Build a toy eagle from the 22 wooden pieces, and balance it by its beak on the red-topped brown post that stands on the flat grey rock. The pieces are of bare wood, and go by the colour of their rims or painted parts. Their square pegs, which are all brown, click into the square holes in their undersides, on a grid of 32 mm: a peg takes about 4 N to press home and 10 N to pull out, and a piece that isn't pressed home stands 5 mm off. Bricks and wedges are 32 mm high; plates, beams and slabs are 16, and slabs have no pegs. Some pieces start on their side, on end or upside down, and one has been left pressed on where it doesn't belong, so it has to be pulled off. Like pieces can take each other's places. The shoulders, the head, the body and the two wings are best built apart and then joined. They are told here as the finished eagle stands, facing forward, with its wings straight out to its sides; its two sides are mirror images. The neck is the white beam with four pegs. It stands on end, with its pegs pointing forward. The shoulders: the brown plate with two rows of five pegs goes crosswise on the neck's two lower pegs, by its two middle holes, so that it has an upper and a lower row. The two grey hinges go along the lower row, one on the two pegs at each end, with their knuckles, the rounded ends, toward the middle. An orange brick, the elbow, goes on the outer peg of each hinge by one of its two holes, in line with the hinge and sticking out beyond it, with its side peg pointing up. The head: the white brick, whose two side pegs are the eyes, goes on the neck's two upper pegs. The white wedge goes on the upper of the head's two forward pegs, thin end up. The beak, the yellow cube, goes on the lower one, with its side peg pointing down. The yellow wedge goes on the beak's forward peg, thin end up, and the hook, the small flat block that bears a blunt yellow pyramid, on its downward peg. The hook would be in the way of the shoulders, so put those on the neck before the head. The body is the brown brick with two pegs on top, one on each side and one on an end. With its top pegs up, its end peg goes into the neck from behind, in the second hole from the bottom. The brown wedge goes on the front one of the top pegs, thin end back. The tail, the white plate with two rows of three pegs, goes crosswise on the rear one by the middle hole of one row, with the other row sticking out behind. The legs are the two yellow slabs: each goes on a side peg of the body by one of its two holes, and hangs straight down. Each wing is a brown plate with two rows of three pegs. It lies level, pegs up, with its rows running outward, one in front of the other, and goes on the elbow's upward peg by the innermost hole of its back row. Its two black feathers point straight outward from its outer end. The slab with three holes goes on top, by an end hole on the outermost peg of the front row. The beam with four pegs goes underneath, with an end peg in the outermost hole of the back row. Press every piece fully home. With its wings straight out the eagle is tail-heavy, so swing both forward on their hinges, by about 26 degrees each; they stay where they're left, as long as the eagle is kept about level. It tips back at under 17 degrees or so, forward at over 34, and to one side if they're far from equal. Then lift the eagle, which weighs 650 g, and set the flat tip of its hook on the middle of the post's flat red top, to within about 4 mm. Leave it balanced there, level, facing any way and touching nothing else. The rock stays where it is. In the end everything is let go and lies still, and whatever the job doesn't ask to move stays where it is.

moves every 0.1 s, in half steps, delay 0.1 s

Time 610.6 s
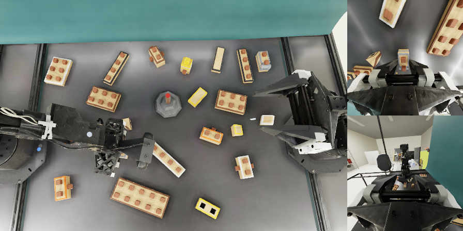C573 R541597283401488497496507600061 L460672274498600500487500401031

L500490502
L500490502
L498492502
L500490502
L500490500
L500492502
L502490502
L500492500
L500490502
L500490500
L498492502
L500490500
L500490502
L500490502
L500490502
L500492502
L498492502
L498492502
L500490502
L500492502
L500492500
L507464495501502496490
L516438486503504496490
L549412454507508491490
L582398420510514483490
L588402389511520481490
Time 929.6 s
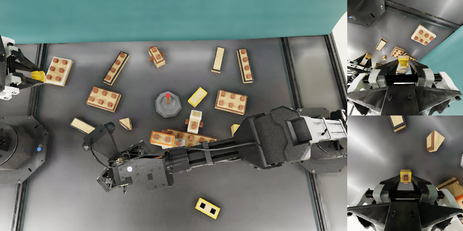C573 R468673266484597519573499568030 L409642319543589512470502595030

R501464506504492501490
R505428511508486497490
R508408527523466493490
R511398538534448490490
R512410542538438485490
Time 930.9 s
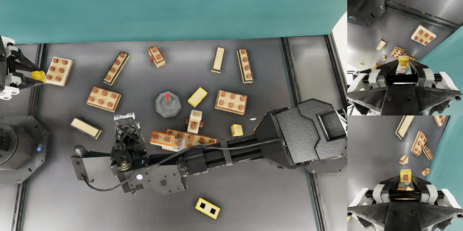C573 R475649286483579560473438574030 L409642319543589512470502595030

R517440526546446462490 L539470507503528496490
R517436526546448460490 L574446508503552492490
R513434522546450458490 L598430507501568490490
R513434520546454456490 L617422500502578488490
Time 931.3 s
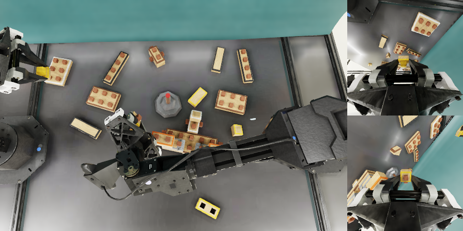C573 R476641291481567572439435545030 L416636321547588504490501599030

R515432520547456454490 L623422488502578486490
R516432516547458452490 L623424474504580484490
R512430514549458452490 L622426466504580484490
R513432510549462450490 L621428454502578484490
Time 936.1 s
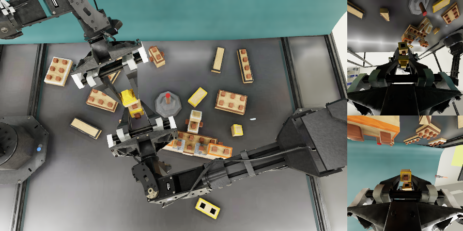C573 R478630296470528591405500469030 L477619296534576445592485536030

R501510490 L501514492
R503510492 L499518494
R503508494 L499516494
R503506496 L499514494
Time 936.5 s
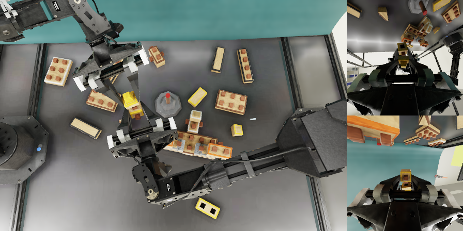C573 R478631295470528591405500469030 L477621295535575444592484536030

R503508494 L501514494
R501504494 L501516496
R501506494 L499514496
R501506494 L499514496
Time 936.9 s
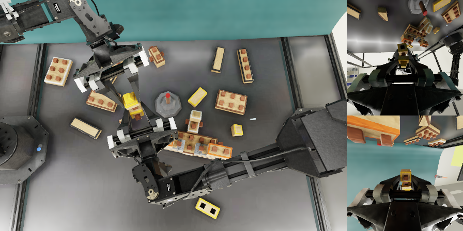C573 R478631295470528591405500469030 L477622295535575444592483536030

R503508494 L499512496
R501506494 L501516496
R501506496 L499516496
R503504496 L501516496
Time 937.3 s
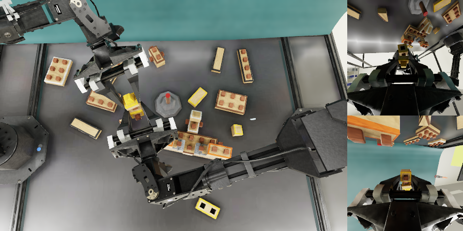C573 R478631295470528591405500469030 L477622295536575444592483536030

R503504496 L499516494
R501504496 L501518496
R501506496 L500518498
R501506494 L500516498
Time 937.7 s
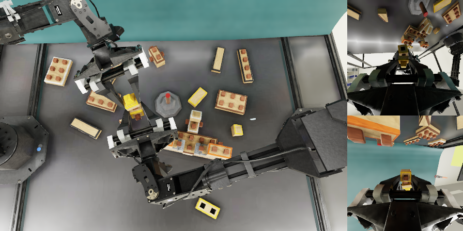C573 R478631295470528591405500469030 L477623295536575444592483536030

R503508494 L501520494
R501506496 L501518496
R501508494 L501522496
R501504492 L501522496
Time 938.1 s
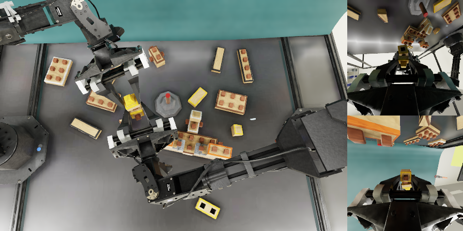C573 R478631295470528591405501469030 L477624295536575444592482536030

R501506494 L501524496
R501502496 L500500500500500500490
R501500494 L500500500
hold
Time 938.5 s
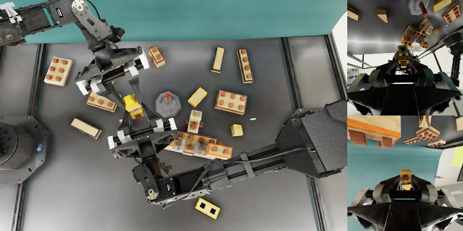C573 R478632295470529591405501469030 L477624295536575444592482536030

R501502496
R501500496 L502504488500502502490
R501500496 L503506476499504506490
L504508474499504506490
L506506473
R501500506 L505506480
R501500506 L505508491
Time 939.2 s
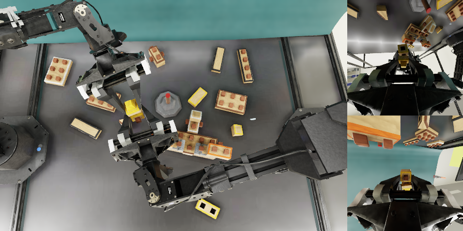C573 R478632293469528591405501467030 L478624292534575444592483534030

R499498506 L506508497498500502490
R501498506 L508510503500498502490
R499502506 L510510503
R501502506 L509514505
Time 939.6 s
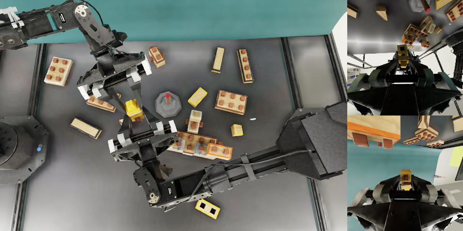C573 R478632294469527591405501467030 L478625292535575444592483535030

R501502506 L512512504
R501498506 L510512499
R499498504 L510514497503500508490
R497496504 L511514495504502513490
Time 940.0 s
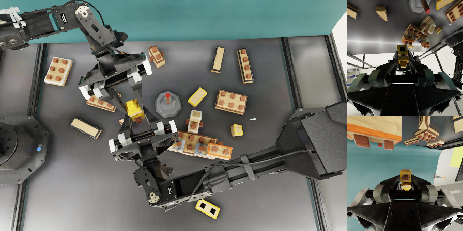C573 R479632294469528591405502468030 L479625292534576444592484535030

R499498506 L510512497506502515490
R497496504 L510512497508502517490
R497494504 L509512495507502519490
R497494506 L508512497509502519490
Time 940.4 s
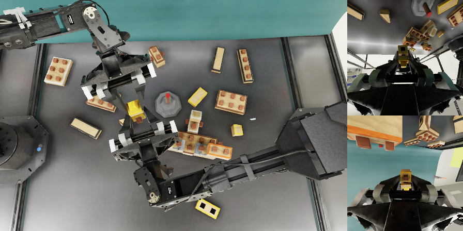C573 R479633294470528591405502468030 L479626292527581447594491533030

R497496506 L508510497508502517490
R495492503 L508510497508500515490
R497494506 L508510499507500511490
R497492504 L506512501505500509490
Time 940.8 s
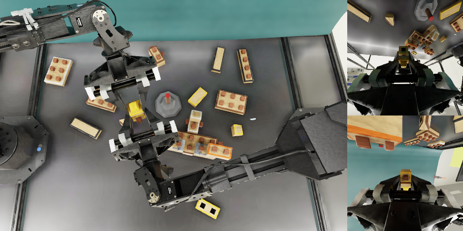C573 R479632294470528591405502468030 L479626292519585451595498532030

R498496502 L503512505503498508490
R497496506 L503512506501498504490
R497494506 L503512506
R497494504 L503512505
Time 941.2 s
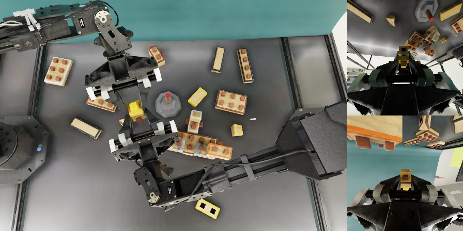C573 R479632294470528591405502468030 L479626292517586452595499532030

R497494506 L503510506
R497494504 L503512506
R497496504 L500500500500500500490
R497492506 L500500500
R497494506
R497494504
R497496504
R497494504
R497496504
R497494506
R497496504
R499496504
R497496504
R498496502
R498494502
R498494502
R497494504
R497496504
R497496506
R498496502
R497494504
R498496502
R498496502 L500504498
R497494504 L500508500
R498490502501500504490 L498512502
R495480503503500506490 L498516500500500502490
R495474505503500506490 L498520502501502504490
R497468508503500508490 L494524501501502506490
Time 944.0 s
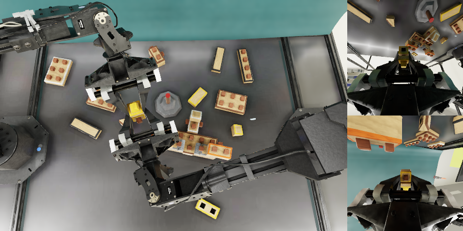C573 R479633294470528591405502468030 L479627292518586453595499533030

R497468508503500508490 L495522503502502502490
R497468504503500506490 L496520501504502499490
R497464504503500508490 L496520501505500505490
R495462507503500508490 L496522501506500513490
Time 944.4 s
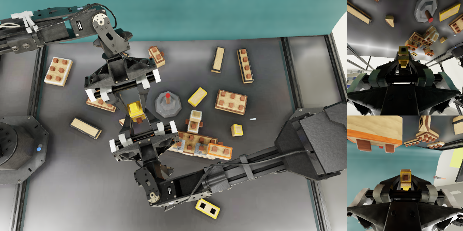C573 R479633294470528591405502468030 L479627292519586453595497532030

R495460505503500508490 L495524503500502516490
R497458508505500509490 L495522503494504515490
R497456508505500511490 L495522505491502509490
R497454508505500511490 L495524505492502501490
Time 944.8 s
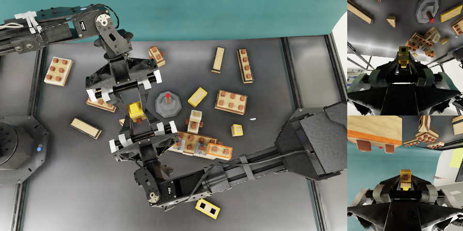C573 R479634294470528591405502468030 L479628292516587452595500533030

R495450507505500511490 L493524507498502500490
R495450505505500511490 L494522503504502503490
R497448506505500511490 L494524503505500507490
R497440506504500513490 L493528505505502511490
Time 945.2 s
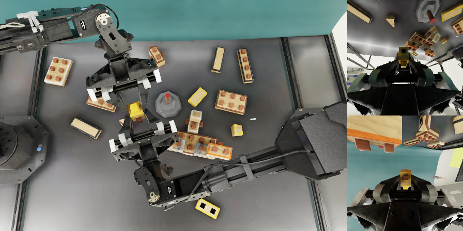C573 R479633294470528591405502468030 L479628292518585451594499533030

R495434505504500515490 L493530505505504511490
R500500500500500500490 L500500500500500500490
R500500500 L500500500
R500494500 L500504500
R500494498
R500498498 L500500502
R500500498 L502498502
R500502498500500500490 L500496500500500498490
R500506498 L500494498
R500508498 L502490500
R500510498500500498490 L502486500503500496490
R502514498 L504484501
R502514498 L504480499501500494490
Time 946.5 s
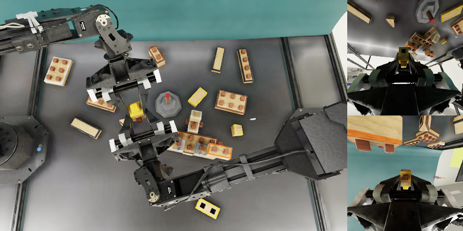C573 R479633294470528591405502468030 L479629292518586452594499533030

R500518498499500496490 L504478499501500494490
R503520496 L504476499501500492490
R503522496497500494490 L504474499501500492490
R502526498497500494490 L504472499501500492490
R503530496497500494490 L505468497501500490490
R504528499497500494490 L506466499501500490490
R500500500500500500490 L500500500500500500490
L500500500
R500504500
R500506500
R500504500 L502496500500500498521
L502496500500500498521
R500504498 L500496502500500498518
R500504500
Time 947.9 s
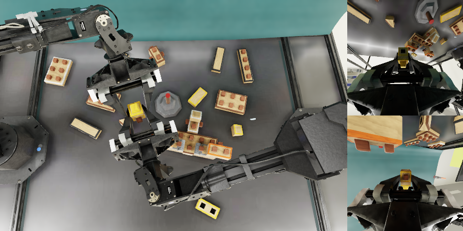C573 R479633294470527591405502468030 L480629293519586452594498534050

R500504500
R502508502 L498496500
R500506500
R500506502 L494470511
R500506500 L489442525
R502504500 L484396546
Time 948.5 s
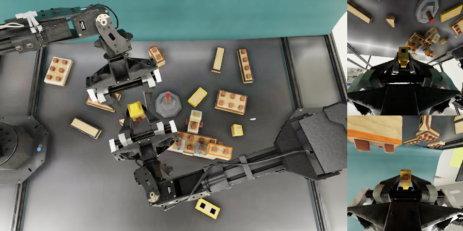C573 R479633294470527591405502468030 L479626293517586451594500533050

L477366564
R506506499492504511490 L447380533
R512510502485508520490 L422408491
R520508501473516539490 L409448459
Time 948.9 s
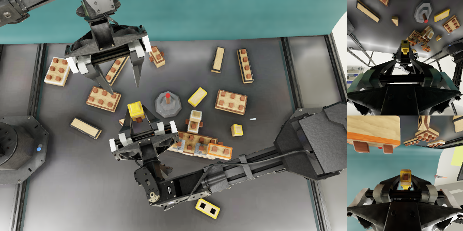C573 R479634294470528591405498469030 L473609299518586452594499534050

R527504506464524554490 L402484446
R533500507459530561490 L431516460
R535500507459532561490 L461532475
R538502503459534561490 L490540486
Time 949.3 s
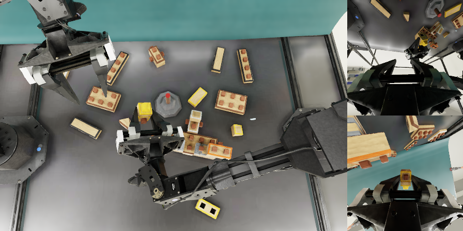C573 R483636295473537589408462488030 L460607291519586452594498534050

R538504501461536561490 L503540490
R538502501461538561490 L506534489
R538504499462538559490 L504530488
R538500499462542559490 L501522490
